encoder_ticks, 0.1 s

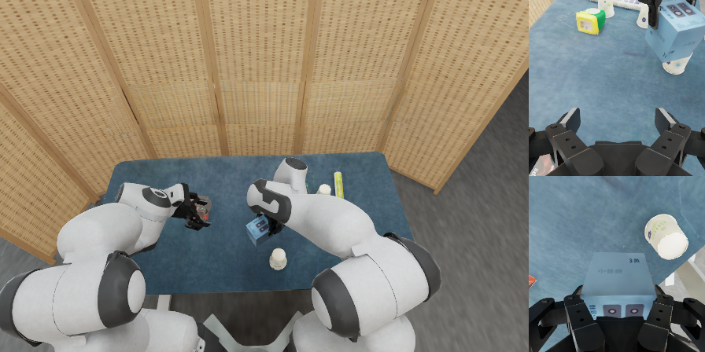R joints 16 -11 3 -149 27 131 11, 362 -62 187, -17 30 -94, -83 -55 -2, 59. L joints -7 -12 10 -154 -60 132 81, 415 155 197, 16 -67 -73, -97 -23 1, 85. Camera -103 -50 1185, 57 -2 -82, -3 -100 0
2235,1924,2079,351,2358,3536,2171,59,1974,1913,2166,295,1360,3547,2973,85

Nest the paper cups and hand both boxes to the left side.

2264,2054,2119,462,2389,3602,2326,19,1938,1832,2124,228,1274,3611,2926,85
